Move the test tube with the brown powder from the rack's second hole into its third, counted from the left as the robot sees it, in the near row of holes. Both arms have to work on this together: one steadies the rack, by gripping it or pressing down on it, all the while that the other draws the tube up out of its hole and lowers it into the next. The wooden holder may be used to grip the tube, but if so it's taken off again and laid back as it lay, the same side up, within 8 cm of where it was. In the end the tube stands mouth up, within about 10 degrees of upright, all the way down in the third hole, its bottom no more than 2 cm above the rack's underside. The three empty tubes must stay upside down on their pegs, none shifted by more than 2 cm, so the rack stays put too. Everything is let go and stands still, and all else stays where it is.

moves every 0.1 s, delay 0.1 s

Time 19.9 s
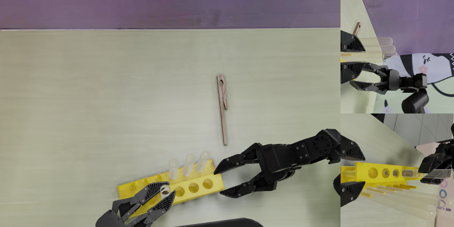C575 R528747275425562478472500596039e620680219 L502728270579504561561500421018e426686163

L501500503
L501500503
L501500502
L500500502
hold
hold
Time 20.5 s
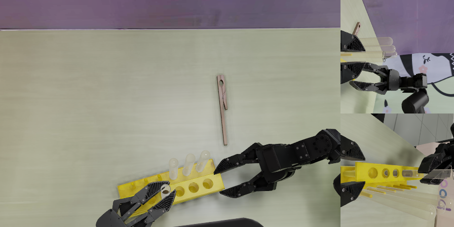C575 R528747275425562478472500596039e620680219 L502728270579504561561500421018e426686164

hold
hold
R500500500500500500519 L500500500500500500527
R500500500500500500519 L500500500500500500527
R500500500500500500516 L500500500500500500521
R500500500500500500506 L500500500500500500508
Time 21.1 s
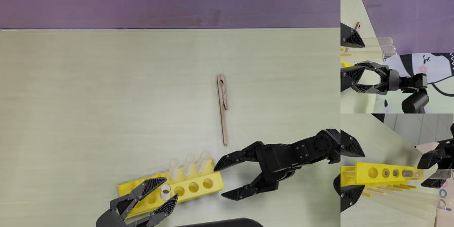C575 R528747276425562478472500596054e620679219 L502728270580504561561500420039e426686164

hold
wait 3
R507494502 L491499493
R514489504 L482499487
R520483505 L478497480
R520482505 L480495478
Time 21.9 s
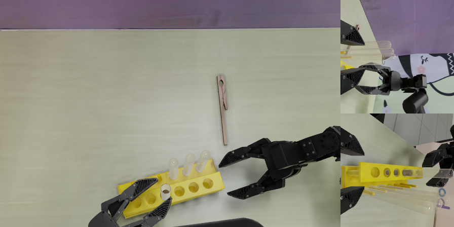C575 R531744277424562478472500596057e622677219 L498727268579503561561501421043e424684163

R518484505 L483492480
R510492502 L490496487
R510482502 L492484489
R514469502 L489470487
R511479503 L493480489
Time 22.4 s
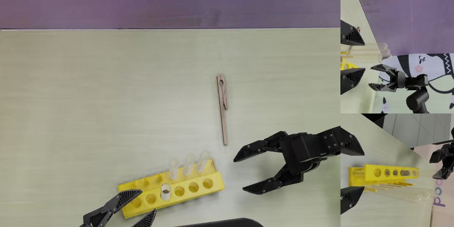C575 R538735279424561478473500596057e627671219 L490720263580503561561501420043e419677159

R504495500 L498496493
R500500498 L500501496
L500501497
L500501497
L500502497
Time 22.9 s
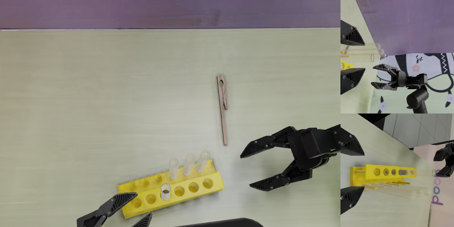C575 R540732279425562478472500596057e629667220 L489717261580503560560501420043e416672157

L500501498
hold
hold
hold
hold
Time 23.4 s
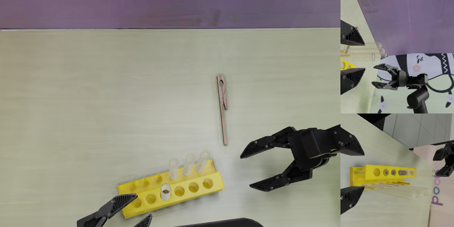C575 R540732279425562478472500596057e629667220 L489717261580504561561500420043e416672156

hold
hold
hold
hold
hold
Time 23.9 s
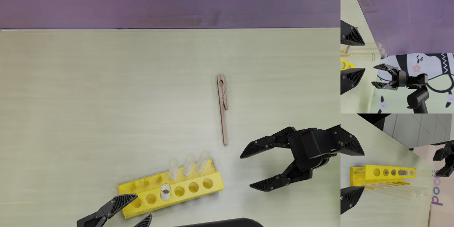C575 R540732279425562478472500596057e629667220 L489717261580504561561500420043e416672156

hold
hold
hold
hold
hold
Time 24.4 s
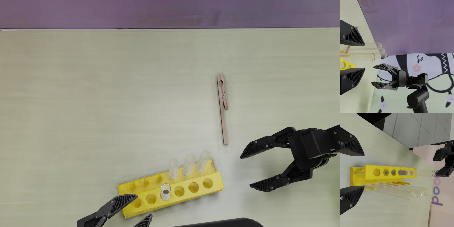C575 R540732279425562478472500596057e629667220 L489717261580504561561500420043e416672156

done
